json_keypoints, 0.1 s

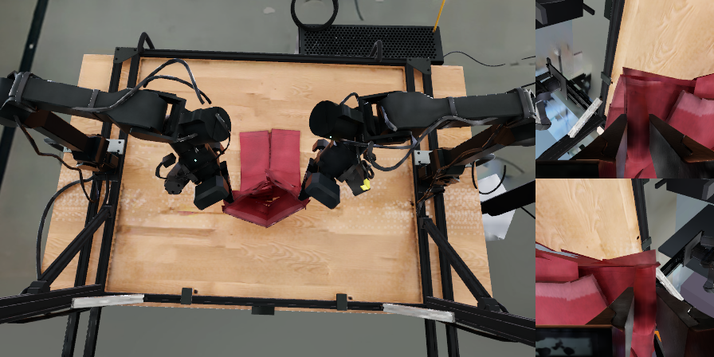R -118 -73 271, -53 50 -69, -71 18 68, 12. L -126 78 253, -53 -47 -70, 72 19 -67, 12. Camera -253 -2 913, 25 0 -97, 4 -100 1
{"right": {"points": [-54.8, -133.2, 353.3, -106.7, -75.9, 260.2, -129.3, -70.3, 281.6]}, "left": {"points": [-61.9, 134.9, 337.9, -114.2, 81.3, 242.8, -137.1, 75.4, 264.0]}}

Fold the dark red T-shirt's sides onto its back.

{"right": {"points": [-67.3, -130.2, 344.4, -121.5, -74.0, 252.7, -136.2, -70.4, 265.8]}, "left": {"points": [-73.7, 131.8, 328.5, -128.3, 78.9, 235.1, -143.1, 75.2, 248.0]}}
